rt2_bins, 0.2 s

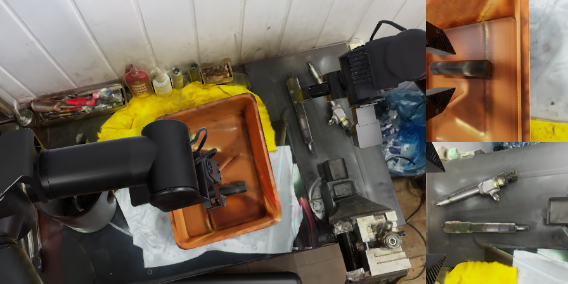R 542 -192 126, 26 5 -97, -21 98 0, 103. L 333 55 76, 7 -25 -97, 98 21 2, 47. Camera 170 65 1073, 26 0 -97, 0 -100 0

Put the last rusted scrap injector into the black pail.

0 128 128 128 128 128 128 0 127 124 111 128 129 128 136
